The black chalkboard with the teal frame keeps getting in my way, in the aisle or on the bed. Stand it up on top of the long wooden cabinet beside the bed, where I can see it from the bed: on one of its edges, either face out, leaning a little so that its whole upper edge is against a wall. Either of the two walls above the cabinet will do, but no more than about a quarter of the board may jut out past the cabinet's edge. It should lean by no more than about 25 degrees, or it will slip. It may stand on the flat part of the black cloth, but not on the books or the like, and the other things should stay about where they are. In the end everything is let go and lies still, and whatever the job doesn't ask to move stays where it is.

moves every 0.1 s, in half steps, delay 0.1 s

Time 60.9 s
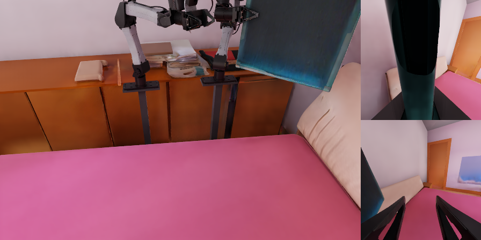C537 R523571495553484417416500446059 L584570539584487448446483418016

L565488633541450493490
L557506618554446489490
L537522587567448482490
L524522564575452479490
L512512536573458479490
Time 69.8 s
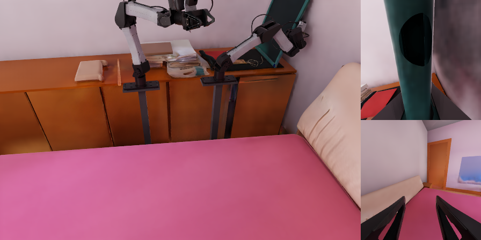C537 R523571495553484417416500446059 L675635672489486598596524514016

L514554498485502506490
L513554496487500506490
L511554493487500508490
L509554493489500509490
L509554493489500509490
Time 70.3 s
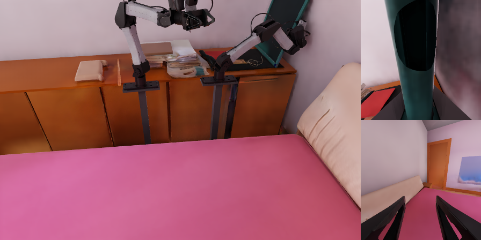C537 R523571495553484417416500446059 L676635673490488599596523513017

L507554491489500509490
L507556491491500509490
L507554491491498509490
L507554491491498509490
L507554491491498509490
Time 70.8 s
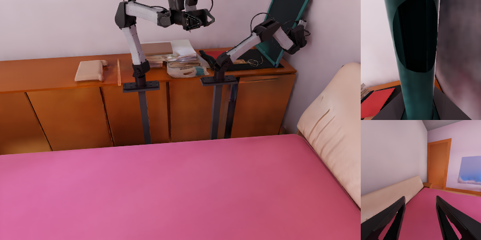C537 R523571495553484417416500446059 L676635673490488599596523513017

L503528494495500505490
L498504498500500500490
L498504498500500500540
L498506498500500502540
L492510497497496496540
L463520503490480483512
L453524506487476476506
L447524505487474472500
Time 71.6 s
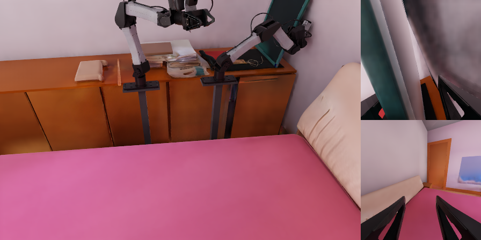C537 R523571495553484417416500446059 L683633671505483598593536502066

L447524505487474472500
L449526506487474474500
L447526489485474478500
L449520473484476480500
L459516442484480484500
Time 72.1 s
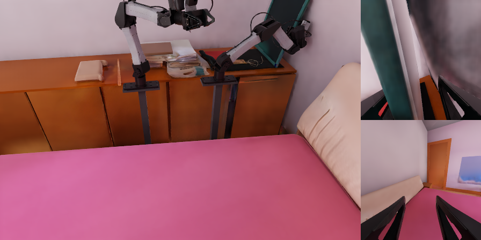C537 R523571495553484417416500446059 L681634671502485599595531503066

L472510418482484486500
L481512401481486488500
L481516395479484491500
L478522406479482493500
L472528418480480495500
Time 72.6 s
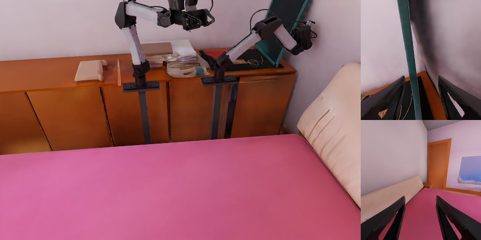C537 R523571495553484417416500446059 L684632650508492599596526495066

L461528441484484498500
L451530457490490499500
L450528481494486499500
L458520497496484498500
L467512504497482494500
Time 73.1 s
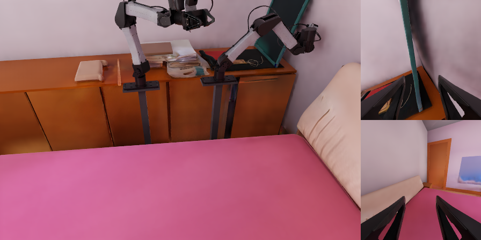C537 R523571495553484417416500446059 L683634640513496599595528489066

L469512506497480494500
L469508506497480494500
L469508508497480494500
L469508506497480494500
L473508505497482496500
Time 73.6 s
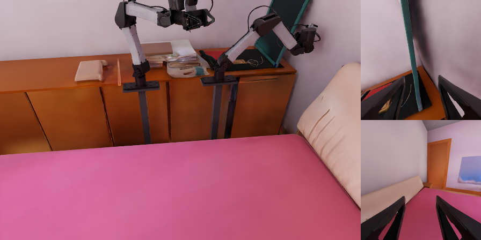C537 R523571495553484417416500446059 L682634640511496599596527490066

L477508503496486498500
L484508502498490500500
L492506501500494502500
L496504501
hold
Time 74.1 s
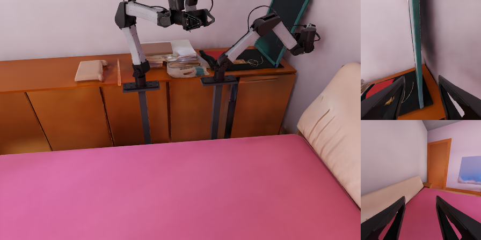C537 R523571495553484417416500446059 L679634640504497600597523496066

L502504500
L502504500
L502506500
L502506500
L502506500
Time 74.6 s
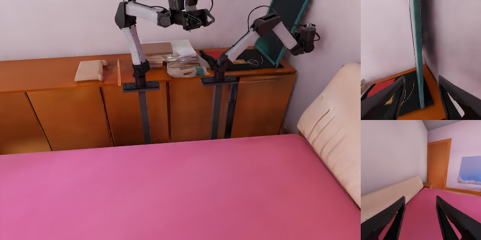C537 R523571495553484417416500446059 L679634640504497600597524497066

L504506501
L504506501
L504506501
L504506501
L504506501
L502506500
L502506500
L502506500
L502506500
L502506500
L500504500
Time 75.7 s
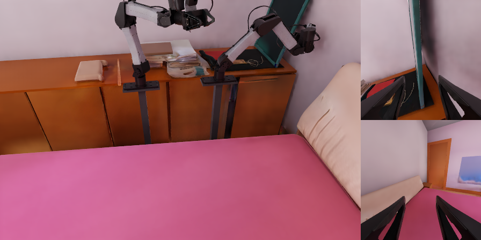C537 R523571495553484417416500446059 L679635640505497600597525496066

hold
hold
hold
hold
hold
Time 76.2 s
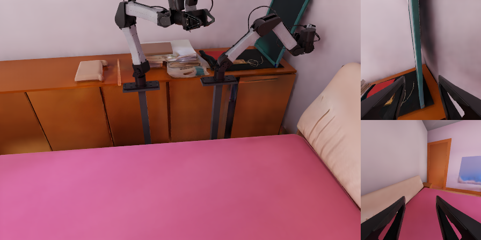C537 R523571495553484417416500446059 L679635640505497600597525496066

hold
hold
hold
hold
hold
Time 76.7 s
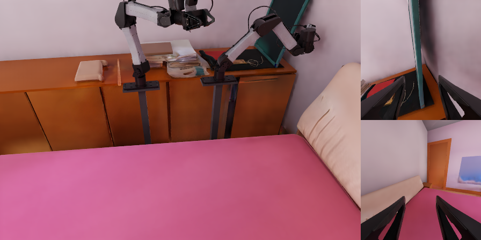C537 R523571495553484417416500446059 L679635640505497600597525496066

done
